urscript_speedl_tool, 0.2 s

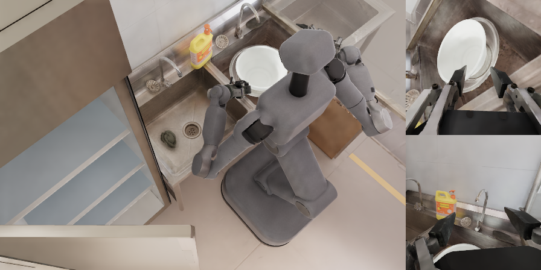R 451 1386 1195, -86 1 50, 49 -23 84, 87. L 244 1628 1019, 56 63 54, 10 59 -80, 43. Camera 1673, 0 91 41, 100 0 0

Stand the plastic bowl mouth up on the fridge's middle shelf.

speedl(in_tool([0.000, 0.000, 0.000, 0.00, 0.00, 0.00]), a=5) # right
rq_move(0) # right
speedl(in_tool([-0.001, -0.049, 0.137, -0.51, 0.07, 0.02]), a=5) # left
rq_move(129) # left
